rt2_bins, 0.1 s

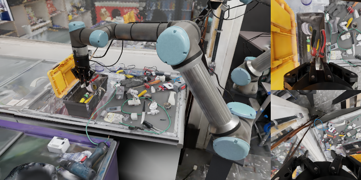R 379 -231 418, 50 0 -87, 2 100 1, 88. L 748 464 177, -1 2 -100, -95 -30 0, 22. Camera 26 1079 708, 46 -71 -53, -84 -54 0

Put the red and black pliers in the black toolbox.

0 128 128 128 128 128 128 0 128 129 128 128 128 128 254
